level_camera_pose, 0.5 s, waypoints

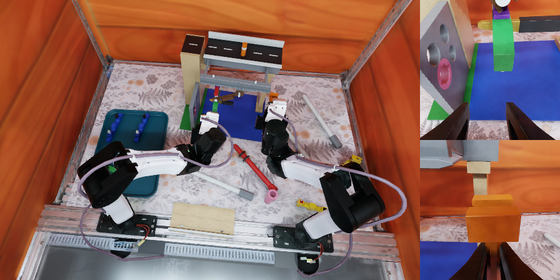R 232 743 535, 16 10 98, 99 -3 -15, 12. L 8 801 489, 11 40 91, 99 6 -15, 34. Camera 940, 1 88 47, 100 -2 0
R558686384516510598599497485012 L502700372511540591599506485034

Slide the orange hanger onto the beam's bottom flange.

R558678385518501598598501482000 L502700372511540591599506485035
